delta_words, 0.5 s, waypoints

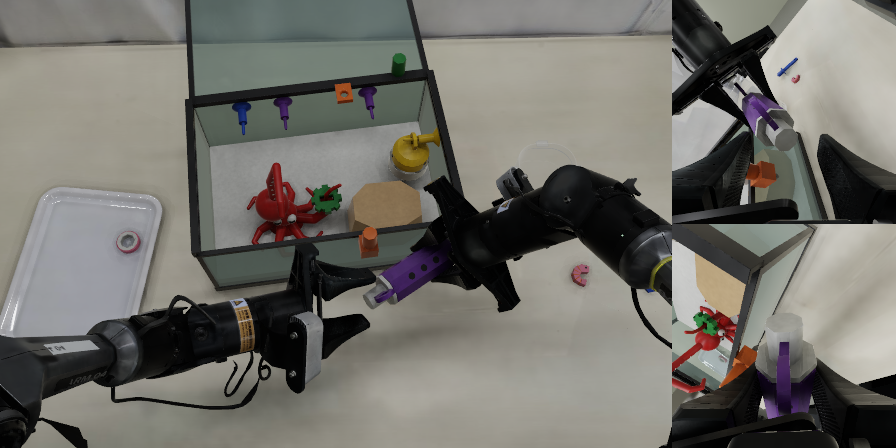R 106 693 259, -52 85 7, 51 38 -78, 37. L 16 683 204, 89 34 30, -8 77 -63, 56. Camera 852, -1 92 40, 100 1 0

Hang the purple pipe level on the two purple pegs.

R right 18 up 18 away 26 tipnear 11 cw 26 tipleft 4 close 37 L left 4 up 13 away 15 tipnear 19 ccw 18 tipright 12 open 1
